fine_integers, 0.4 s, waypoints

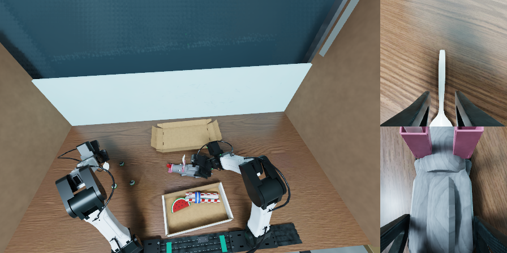R 341 -41 34, 16 64 -76, 97 -25 -1, 62. L 461 508 67, 63 27 -73, 40 -92 0, 26. Camera -45 9 872, 65 -4 -76, -8 -100 -2
34076,-4108,3431,-20564,-15797,-7550,6181,46132,50847,6712,-27342,-5630,-10772,2639

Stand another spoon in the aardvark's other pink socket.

33306,-4373,2694,-20573,-15759,-7489,2064,48104,51968,5678,-27255,-5621,-11016,2646
